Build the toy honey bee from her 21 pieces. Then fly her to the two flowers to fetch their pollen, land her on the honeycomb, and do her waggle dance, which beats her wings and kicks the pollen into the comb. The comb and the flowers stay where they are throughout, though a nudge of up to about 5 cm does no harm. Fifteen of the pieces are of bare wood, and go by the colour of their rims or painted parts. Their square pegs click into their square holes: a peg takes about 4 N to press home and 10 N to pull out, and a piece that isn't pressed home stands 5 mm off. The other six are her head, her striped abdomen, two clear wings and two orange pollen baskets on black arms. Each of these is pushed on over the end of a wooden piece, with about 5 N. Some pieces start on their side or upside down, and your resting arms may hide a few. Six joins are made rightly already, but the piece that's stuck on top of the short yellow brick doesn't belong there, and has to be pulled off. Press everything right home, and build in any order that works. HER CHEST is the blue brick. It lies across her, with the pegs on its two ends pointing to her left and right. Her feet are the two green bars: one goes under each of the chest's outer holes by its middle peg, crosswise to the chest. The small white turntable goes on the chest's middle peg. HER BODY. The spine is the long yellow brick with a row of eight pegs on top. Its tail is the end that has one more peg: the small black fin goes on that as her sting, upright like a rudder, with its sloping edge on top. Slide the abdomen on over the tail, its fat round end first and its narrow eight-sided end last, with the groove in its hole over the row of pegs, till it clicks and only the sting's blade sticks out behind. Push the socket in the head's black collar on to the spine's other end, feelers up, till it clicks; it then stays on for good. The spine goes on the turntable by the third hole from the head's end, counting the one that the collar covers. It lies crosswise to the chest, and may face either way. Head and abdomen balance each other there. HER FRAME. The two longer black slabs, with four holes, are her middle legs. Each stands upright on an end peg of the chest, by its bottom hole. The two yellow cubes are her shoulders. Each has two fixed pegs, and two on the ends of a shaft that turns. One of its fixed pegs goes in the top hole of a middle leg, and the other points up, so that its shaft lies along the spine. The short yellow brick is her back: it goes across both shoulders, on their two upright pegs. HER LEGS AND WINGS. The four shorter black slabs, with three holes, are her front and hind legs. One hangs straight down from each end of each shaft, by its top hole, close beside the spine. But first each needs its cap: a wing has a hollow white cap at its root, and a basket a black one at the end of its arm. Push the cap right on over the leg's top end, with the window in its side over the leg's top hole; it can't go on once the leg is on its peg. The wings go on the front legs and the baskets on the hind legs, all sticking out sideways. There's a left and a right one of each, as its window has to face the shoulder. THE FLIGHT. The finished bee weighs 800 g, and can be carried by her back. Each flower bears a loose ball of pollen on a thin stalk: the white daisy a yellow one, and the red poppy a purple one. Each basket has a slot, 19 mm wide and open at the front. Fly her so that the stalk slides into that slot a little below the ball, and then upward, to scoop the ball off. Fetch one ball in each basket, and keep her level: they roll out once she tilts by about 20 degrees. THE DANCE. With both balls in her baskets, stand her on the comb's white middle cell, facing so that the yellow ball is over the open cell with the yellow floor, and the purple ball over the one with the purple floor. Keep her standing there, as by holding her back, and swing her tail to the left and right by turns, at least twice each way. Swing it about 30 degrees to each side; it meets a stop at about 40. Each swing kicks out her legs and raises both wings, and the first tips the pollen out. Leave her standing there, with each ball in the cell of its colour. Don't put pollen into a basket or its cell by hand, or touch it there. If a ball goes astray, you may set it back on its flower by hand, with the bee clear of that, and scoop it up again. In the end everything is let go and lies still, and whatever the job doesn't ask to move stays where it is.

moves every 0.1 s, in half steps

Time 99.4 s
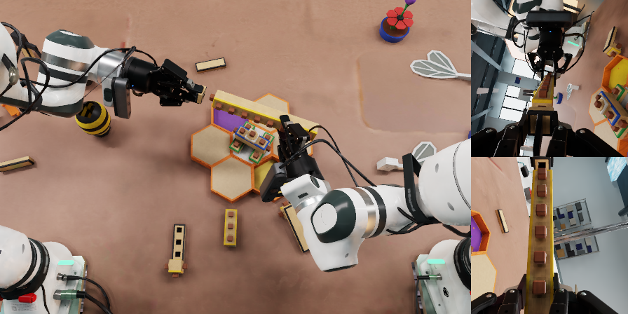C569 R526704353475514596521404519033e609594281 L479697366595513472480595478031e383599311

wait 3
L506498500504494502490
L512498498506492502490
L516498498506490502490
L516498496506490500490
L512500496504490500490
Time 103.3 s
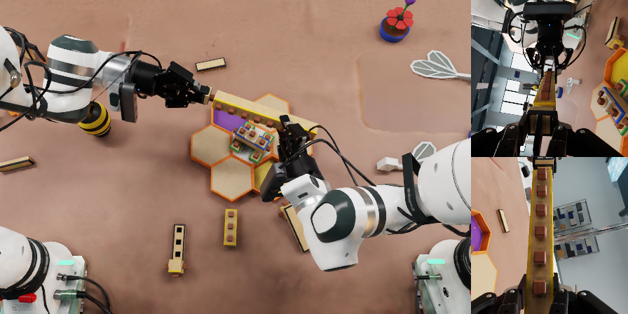C569 R526705353474514596520404519033e609595281 L483697365596515477480596480031e384598308

R510500494 L484510494494510498490
R512500496 L484512494494510498490
R512500496 L484514492494510498490
R512500498 L484514492494510498490
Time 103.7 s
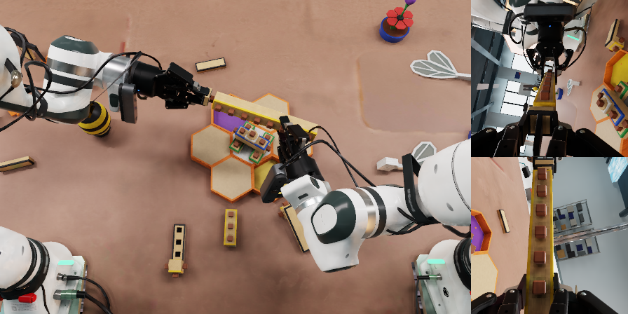C569 R526705352474514596520404519033e609595281 L482698365596515476480596480031e384598309

R512500498 L484514492494510498490
R510498500 L490510496496508498490
R510496500 L496508498496508500490
R506494500 L506502500498508500490
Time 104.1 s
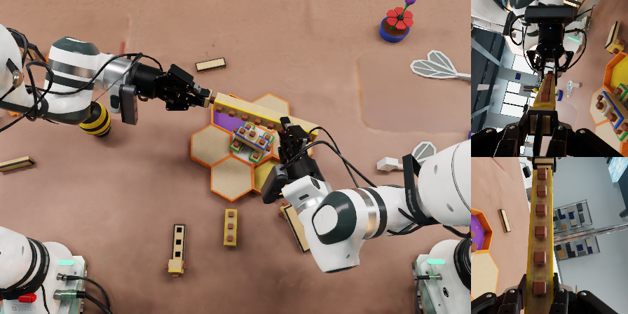C569 R526706352474514596520404520033e609595281 L483698364596514475480596479031e384599309

R502492502 L514498502498508500490
R486486504 L526500496494512498490
R468478506502498502490 L540502490490516498490
R458474508 L546502486492514496490
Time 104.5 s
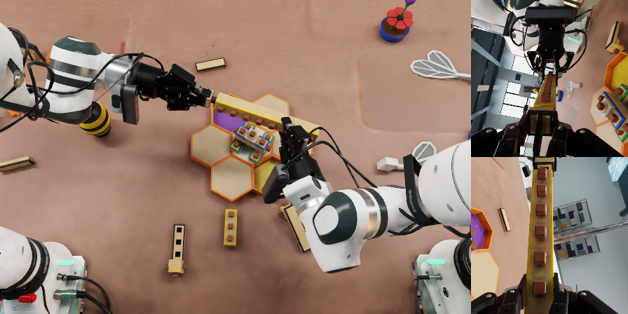C569 R527706352474514596520404520033e609595281 L483698364596514475480596479031e384599309

R450472508502496504490 L552504480492510494490
R448470506 L550502478498510496490
R446470506502496504490 L548502476504508500490
R444468506502496504490 L546500476502512502490
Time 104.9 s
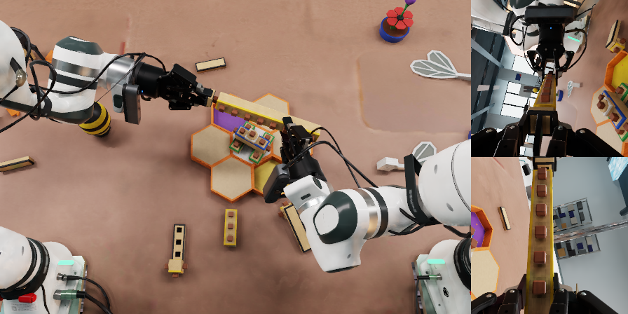C569 R528706352475514596520404520033e609595281 L484699364596514475481596479031e384599310

R444468506502496504490 L544500476500516504490
R450470504502496504490 L534496480496514500490
R458474502 L524496482494510498490
R456474502502496502490 L522496482494510498490
R464478502 L516496484494510498490
R470480500 L510496488494510498490
R474482500 L506494490494508498490
R480484498 L500494494494508498490
R486486498502498500490 L496494496494506498490
R492488498 L490494498494506498490
R492488498 L490494498494506498490
R492488498 L490494498494506498490
R492488498 L490494498494506498490
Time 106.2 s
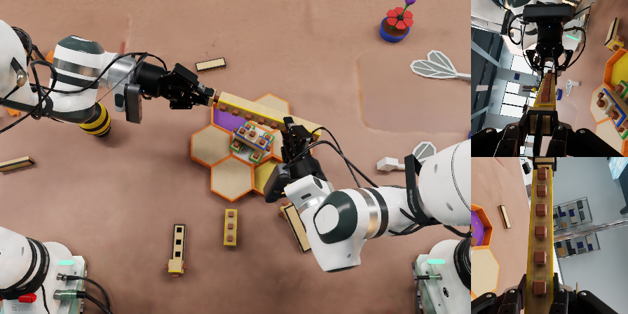C569 R528706352476515596520404520033e609595281 L485699365596515475480596481031e385599310

R492488498 L490494498494506498490
R492490498 L492496498494506498490
R494492498 L494498500496504500490
R496494502 L496500504
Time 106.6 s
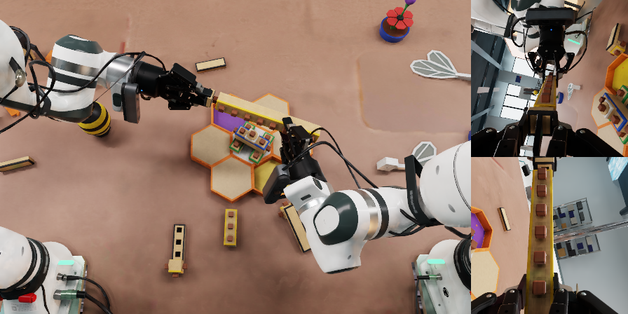C569 R527706352475514596521404520033e609594280 L484698364595513473480596479031e384599310

R498496504 L498502508
R498496504 L498504508
R498496504 L498504508
R498498504 L498506506
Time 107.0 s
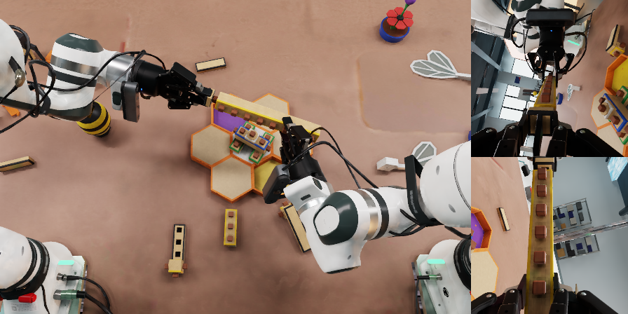C569 R527705352475514596520404519033e609594280 L484698364595514472480596479031e384599310

L498506506
L500504504
hold
hold
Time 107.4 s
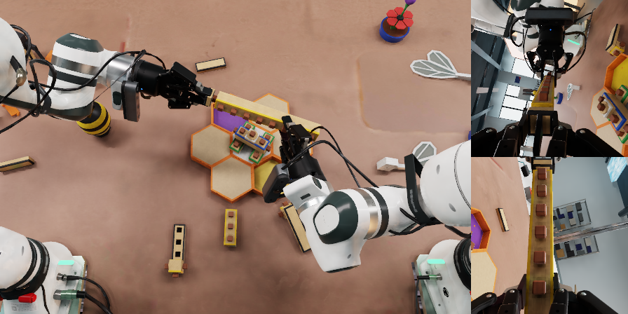C569 R527705352475514596520404519033e610594280 L484698365595514472480596478031e384600311

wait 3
R496502500 L492500500
R492500500 L486500500
R488500502 L484500500
R490500502 L484500500
R492502502 L486500498
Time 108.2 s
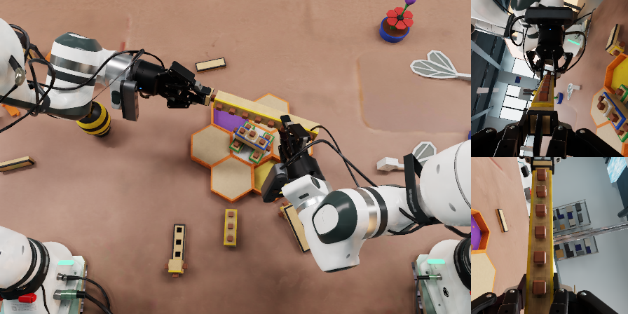C569 R526704352474513596519404518033e610594280 L483698365595513472480596478031e384600311

R494504500 L488502498
R496506500 L490502496
R496506500 L490502496
R496506500 L492502496
R498506502 L492502496
R498506502 L492502496
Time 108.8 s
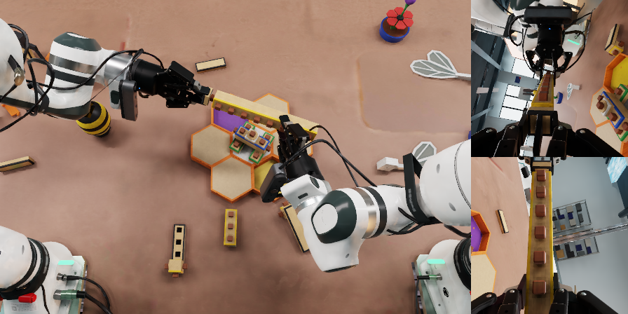C569 R526704352474514596520404519033e610594280 L483698365595514472480596478031e384600311

R500506502 L494500496
R500506500 L494500494
R502506500 L496500494
R502504500 L496500494
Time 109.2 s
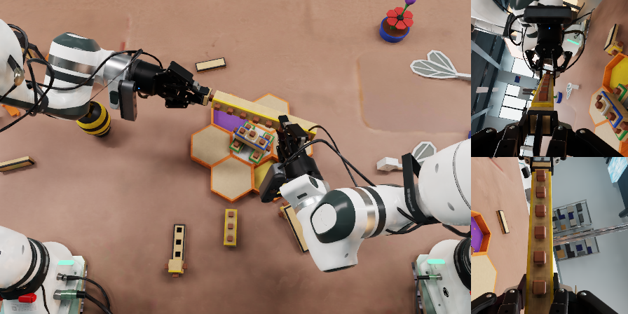C569 R525704352474514596520404519033e609594281 L482699365595514472480595478031e384600311

R504504502 L498498494
R504502502 L500496496
R504502502 L502494496
R504502500 L504492498
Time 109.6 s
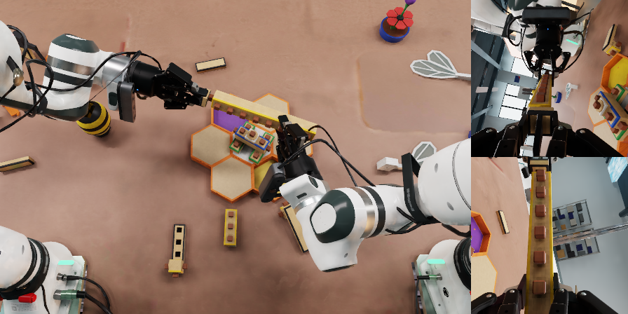C569 R525704352474514596520404519033e609595281 L481699365595514473480596478031e384599311

R504502500 L504494498
R504504500 L504496500
R504502500 L504498500
R504502500 L504498500
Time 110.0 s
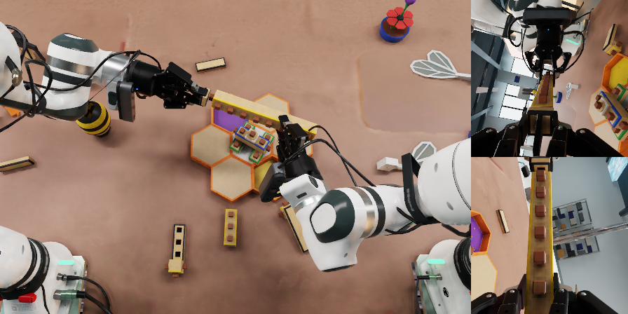C569 R525704353475514596520404519033e609595281 L481698364595514473480596479031e383599310

L504500500
L504500500
L504500500
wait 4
L498502506498496498490
L492502510
L488502514498494496490
L486502514498494496490
L488502514498494496490
L490502512498494496490
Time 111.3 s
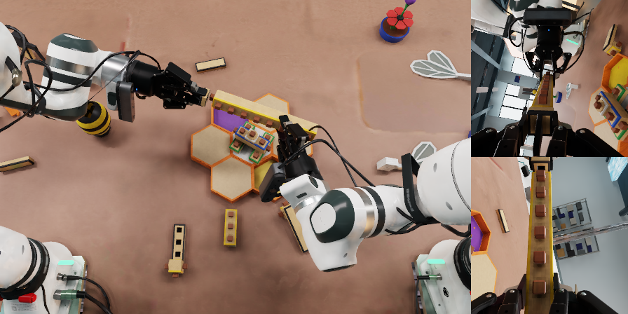C569 R526705353475514596520404519033e609595281 L481698365595514473480596479031e383599310

L492500512500494496490
L492500512500494496490
L494500512500494496490
L494500510500494496490
L496500506
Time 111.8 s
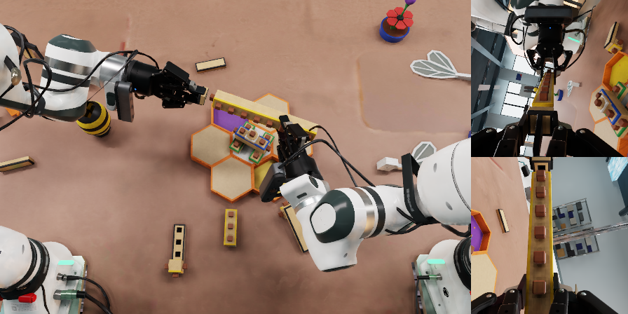C569 R526705353475514596520404519033e609595281 L480698366596513475481596478031e383599310

hold
hold
hold
hold
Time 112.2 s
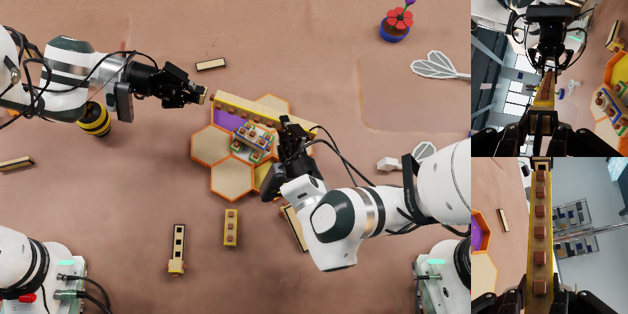C569 R526705353475514596520404519033e609595281 L480698366596512476482596478031e383599311

hold
L506502502
L510504502500502500490
L512504502
L512504502
L514504502
L514504502
L516504500
L516504500
L516504500
L516504502
L516504502
L514504502
L512504504
